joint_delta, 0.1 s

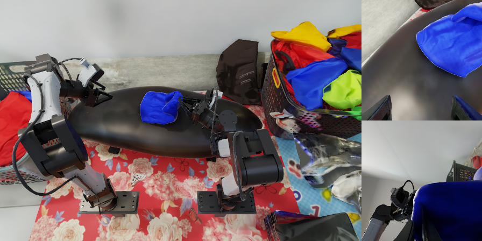R joints 7 82 15 82 -47 96, 299 -52 418, 56 81 18, 18 9 -98, 9. L joints 25 90 83 -72 49 70, 330 225 426, 43 -64 -64, -79 -61 8, 55. Camera -190 -48 1046, 54 0 -84, 0 -100 0

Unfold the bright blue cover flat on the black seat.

R457495488477437476491 L461536481498581602499
